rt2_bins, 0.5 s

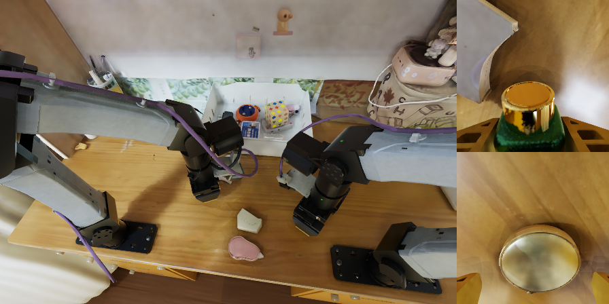R 105 -180 23, -2 -3 -100, 82 -57 0, 79. L 141 96 29, 0 0 -100, -92 -40 0, 39. Camera -103 -35 543, 57 14 -81, 13 -99 -8

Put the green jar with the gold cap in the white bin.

0 128 128 126 128 129 127 37 153 125 168 127 128 119 255
